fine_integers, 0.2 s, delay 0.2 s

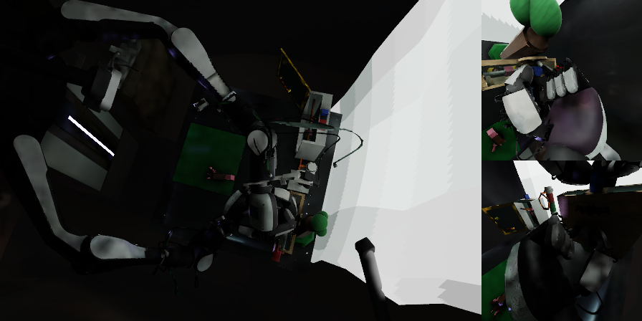R 587 -138 117, 100 1 -9, 1 -100 1, 17, tips 20 93 72, 20 50 76, 16 74 8, 35 72 0, 52 73 -14. L 621 -138 203, 42 0 -91, 1 -100 0, 18, tips 32 -91 67, 30 -45 68, 21 -72 11, 36 -69 -3, 50 -67 -14. Camera 531 -268 1162, -7 25 -97, 97 26 0
58730,-13807,11680,23197,258,21177,1732,1955,9342,7183,2014,5028,7584,1593,7430,846,3518,7245,-40,5150,7309,-1415,62080,-13814,20337,30689,180,6708,1796,3248,-9062,6724,3024,-4470,6824,2053,-7181,1149,3564,-6946,-296,5008,-6745,-1439

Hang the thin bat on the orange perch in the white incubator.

59092,-13954,11532,23049,-322,20768,0,1962,9342,7178,2013,4966,7606,1593,7430,846,3517,7245,-40,5153,7311,-1409,61508,-14008,20032,30743,4,6242,0,3250,-9059,6721,3024,-4471,6824,2054,-7180,1150,3564,-6946,-296,5003,-6745,-1446
